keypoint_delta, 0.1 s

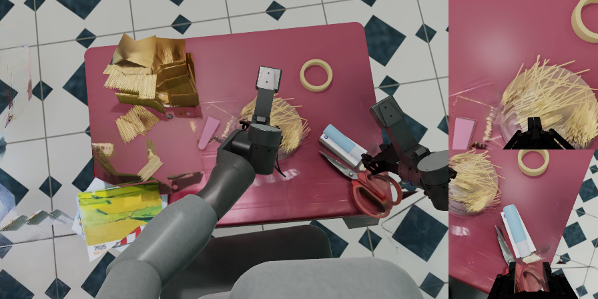R 318 1161 259, -21 90 37, 88 0 48, 37. L 80 1253 345, 9 90 42, 98 -1 -18, 0. Camera 1286, 0 97 22, 100 0 0

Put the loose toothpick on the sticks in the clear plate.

R500500500496500498504500502 L506502501495500502504500501
